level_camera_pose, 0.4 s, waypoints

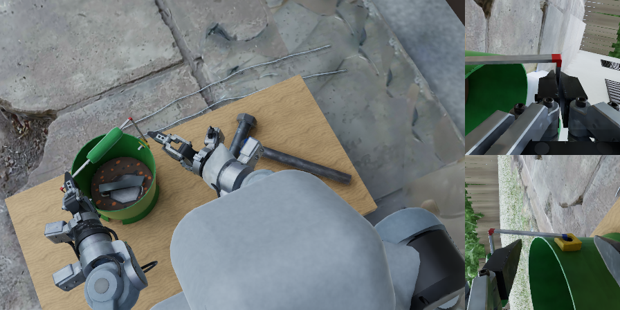R -165 1184 497, -78 36 52, 35 93 -12, 69. L -342 1136 400, -44 32 84, -30 -93 20, 3. Camera 1481, 0 93 37, 100 0 0
R459796374422536552535593488069 L414784350456532584470407520003

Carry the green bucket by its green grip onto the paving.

R447780363413531537528595486054 L414784350456532584470407520000
